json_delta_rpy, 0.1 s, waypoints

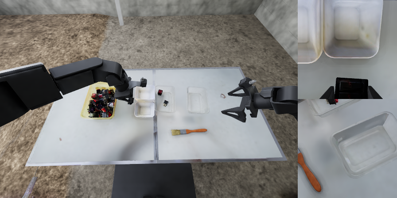R 455 -299 195, 34 54 -77, 85 -53 -1, 99. L 508 119 140, -8 -24 -97, -100 -3 9, 31. Base. Camera 220 27 640, 49 1 -87, 0 -100 -1

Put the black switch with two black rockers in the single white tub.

{"right": {"position": {"x": -0.1, "y": 0.2, "z": 0.0}, "rotation": {"roll": 0.1, "pitch": -0.5, "yaw": 0.3}}, "left": {"position": {"x": -1.6, "y": -18.1, "z": -4.2}, "rotation": {"roll": 0.5, "pitch": 1.7, "yaw": 0.4}, "grip": 0.27}}
